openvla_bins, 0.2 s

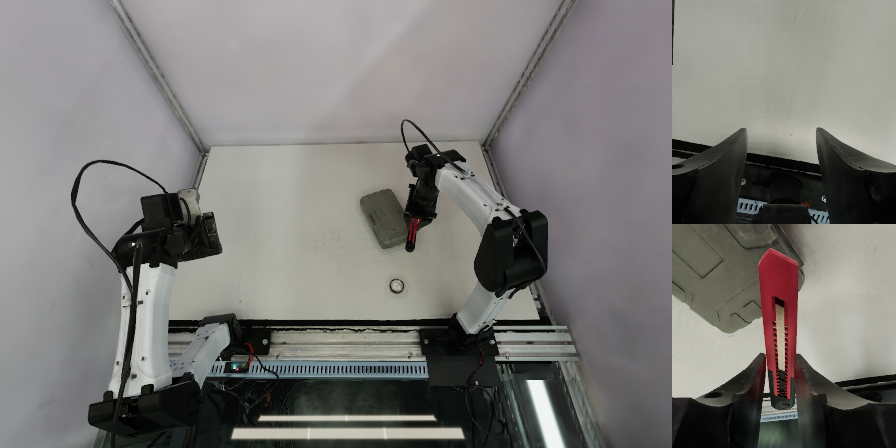R 227 1 840, 5 40 92, 96 22 -15, 23. L -325 60 725, -9 -6 99, 98 -19 8, 55. Camera 851, -3 -51 -86

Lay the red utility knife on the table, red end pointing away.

172 130 130 134 119 109 0 128 128 128 128 128 128 161
